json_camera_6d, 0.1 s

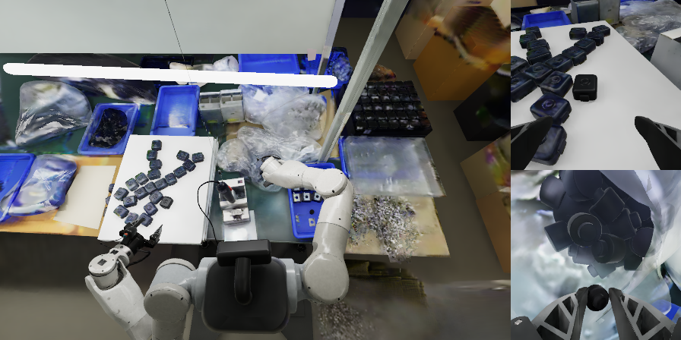R 110 50 1289, 10 18 98, 73 -68 5, 22. L -436 228 1025, 28 -45 85, 94 30 -15, 82. Camera 1197, -1 -45 -89
{"right": {"position": [0.110, 0.050, 1.289], "rotation": [-0.678, -0.707, 0.202, 0.728, -0.684, 0.049], "gripper": 0.022}, "left": {"position": [-0.436, 0.228, 1.025], "rotation": [0.186, -0.840, -0.510, 0.941, 0.302, -0.153], "gripper": 0.082}}

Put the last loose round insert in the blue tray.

{"right": {"position": [0.111, 0.049, 1.287], "rotation": [-0.676, -0.709, 0.201, 0.729, -0.683, 0.047], "gripper": 0.010}, "left": {"position": [-0.436, 0.228, 1.025], "rotation": [0.186, -0.840, -0.510, 0.941, 0.302, -0.153], "gripper": 0.082}}
